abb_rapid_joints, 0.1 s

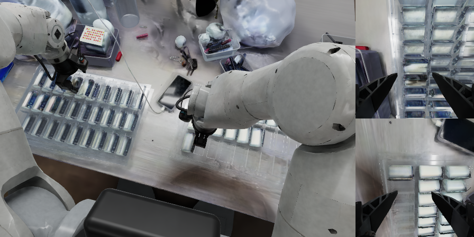R joints -141 96 115 -108 106 23 10, 348 -52 90, 7 -3 -100, 100 -5 7, 79. L joints 145 64 -75 -76 -67 -18 -40, 424 447 118, 0 0 -100, -100 -3 0, 79. Camera 89 -17 815, 36 9 -93, 24 -97 0
T_ROB_R: MoveAbsJ [-141.1,95.8,114.6,-107.9,106.2,23.3,10.2], vmax, fine, tool0;
T_ROB_R: g_MoveTo 79.1;
T_ROB_L: MoveAbsJ [145.0,63.6,-74.5,-75.5,-67.2,-18.3,-39.8], vmax, fine, tool0;
T_ROB_L: g_MoveTo 79.4;

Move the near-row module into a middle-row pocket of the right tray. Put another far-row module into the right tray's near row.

T_ROB_R: MoveAbsJ [-144.3,98.7,120.4,-105.5,110.4,26.8,10.1], vmax, fine, tool0;
T_ROB_R: g_MoveTo 79.6;
T_ROB_L: g_MoveTo 79.6;
